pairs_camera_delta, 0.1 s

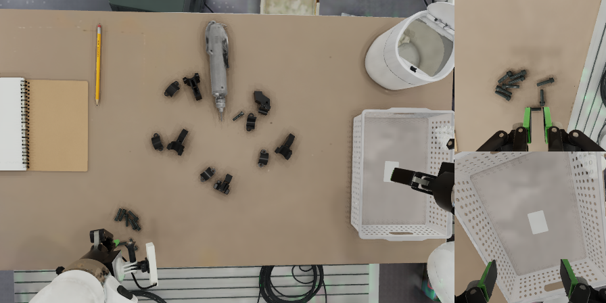R 385 63 702, -6 -5 100, 95 30 7, 83. L -248 213 738, -6 -5 100, 16 99 6, 15. Camera 803, 6 5 -100

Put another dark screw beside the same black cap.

R: position x=+0 y=+0 z=+0 rotation rx=-0.1 ry=+0.1 rz=+0.0 grip=+1 | L: position x=-7 y=+11 z=-2 rotation rx=-0.3 ry=+0.5 rz=+0.6 grip=+1
